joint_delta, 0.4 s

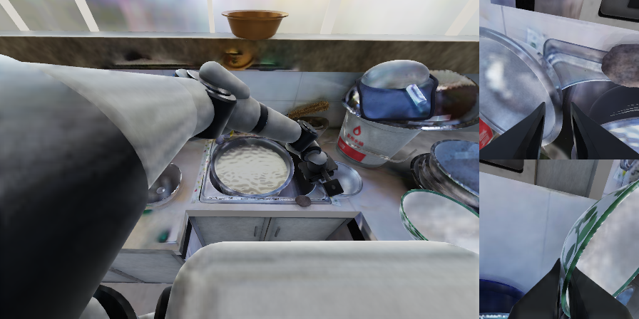R joints -105 134 -119 -106 -35 -36 -25, 154 -445 126, 48 7 -87, 86 16 48, 7. L joints -77 -10 -97 -66 -9 -9 -39, 429 -224 51, 6 -33 -94, -17 93 -34, 31. Torso joints 600. Base. Camera 64 60 533, 70 -1 -72, -1 -100 1

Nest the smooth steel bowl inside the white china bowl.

R500500500500500500500493 L492505497480503510500469 B500500500
